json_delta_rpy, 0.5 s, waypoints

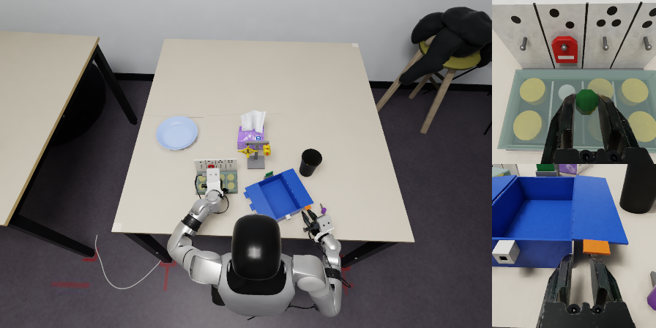R 250 -201 37, 87 42 -26, 43 -90 0, 16. L 375 155 51, 81 4 -58, 5 -100 0, 20. Camera -117 40 1077, 48 0 -87, 2 -100 1

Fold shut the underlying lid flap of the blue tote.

{"right": {"position": {"x": 0.7, "y": 1.7, "z": 18.0}, "rotation": {"roll": 0.2, "pitch": 0.5, "yaw": -0.2}, "grip": 0.19}, "left": {"position": {"x": 0.1, "y": 2.0, "z": -5.2}, "rotation": {"roll": 0.0, "pitch": 0.0, "yaw": 0.4}, "grip": 0.00}}
